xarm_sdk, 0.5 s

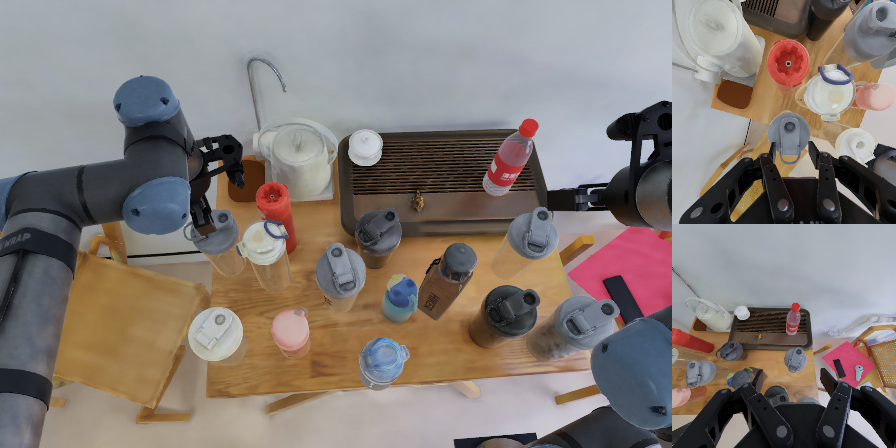R 371 -365 417, 49 -1 -87, 0 -100 1, 88. L 481 223 233, -1 0 -100, -96 -29 1, 55. Camera 63 13 997, 45 -3 -89, -7 -100 0
right.set_servo_cartesian([371.5, -365.0, 417.2, 179.2, -29.3, 0.3])
right.set_gripper_position(850)
left.set_servo_cartesian([480.5, 222.6, 233.2, 179.6, 0.2, -73.0])
left.set_gripper_position(530)

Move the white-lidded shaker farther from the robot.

left.set_servo_cartesian([480.9, 222.7, 237.7, 179.8, 0.1, -73.0])
left.set_gripper_position(534)
